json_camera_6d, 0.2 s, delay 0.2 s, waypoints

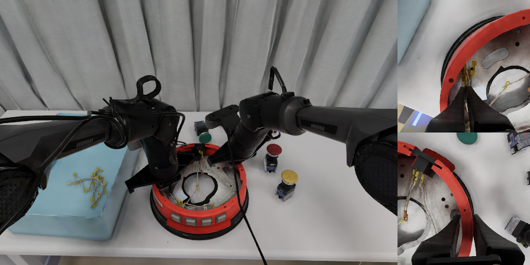R 85 68 665, -11 50 86, 88 -35 32, 18. L -70 125 605, 1 69 72, 86 -38 35, 2. Camera 552, -1 -75 -66
{"right": {"position": [0.085, 0.068, 0.665], "rotation": [-0.462, -0.793, 0.397, 0.880, -0.353, 0.319], "gripper": 0.018}, "left": {"position": [-0.070, 0.125, 0.605], "rotation": [-0.517, -0.617, 0.594, 0.856, -0.378, 0.353], "gripper": 0.002}}

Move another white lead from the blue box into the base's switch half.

{"right": {"position": [0.088, 0.074, 0.666], "rotation": [-0.445, -0.785, 0.430, 0.889, -0.331, 0.316], "gripper": 0.013}, "left": {"position": [-0.073, 0.121, 0.601], "rotation": [-0.505, -0.622, 0.598, 0.863, -0.352, 0.363], "gripper": 0.007}}
